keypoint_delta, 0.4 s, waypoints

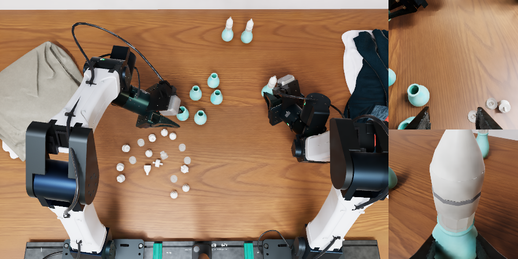R 224 855 412, -43 39 81, 89 4 45, 27. L -38 766 298, 80 58 -16, -19 0 -98, 38. Camera 908, 1 94 33, 100 -1 0

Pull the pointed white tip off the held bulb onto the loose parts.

R392488432449493440413491454 L509500498498500496500500505
